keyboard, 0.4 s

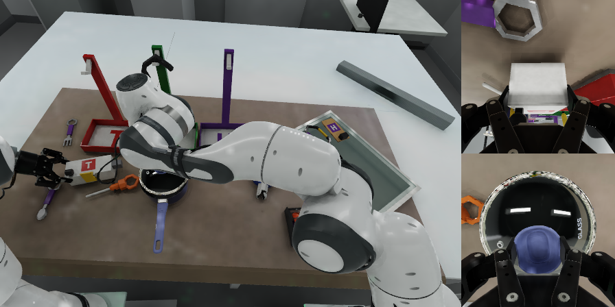R -189 690 421, 1 100 1, 100 -1 4, 54. L -547 803 453, 67 72 19, -26 -1 96, 73. Camera 851, 4 82 57, 100 -5 0

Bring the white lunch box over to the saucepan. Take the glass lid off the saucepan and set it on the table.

R> d39 s37 x40 L> r17 x41
